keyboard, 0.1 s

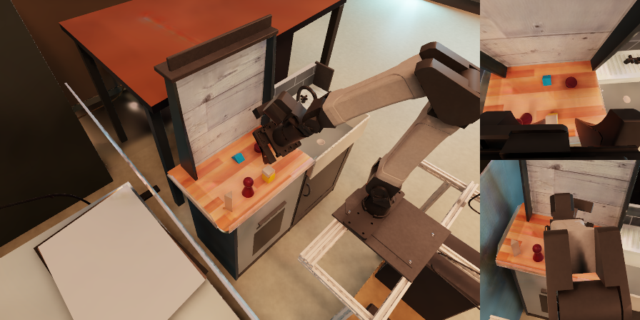R 102 651 564, -36 81 46, 79 0 62, 63. Camera 735, 0 76 65, 100 0 0

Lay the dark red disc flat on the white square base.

> a1 f8 w20 k1 l2 z4
